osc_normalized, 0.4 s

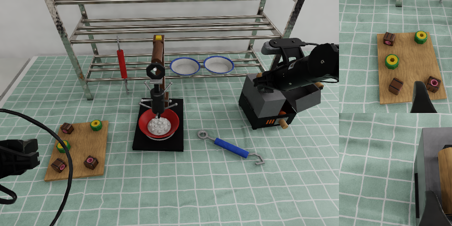R 457 -252 150, 63 9 -77, 12 -99 -1, 30. L 228 290 215, 79 -1 -61, -1 -100 0, 34. Camera 0 29 528, 69 -2 -72, -3 -100 -1

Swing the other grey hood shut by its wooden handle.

[-0.048, -0.010, 0.048, 0.003, -0.001, -0.003, 0.37, 0.000, 0.000, 0.000, 0.000, 0.000, 0.000, 0.29]
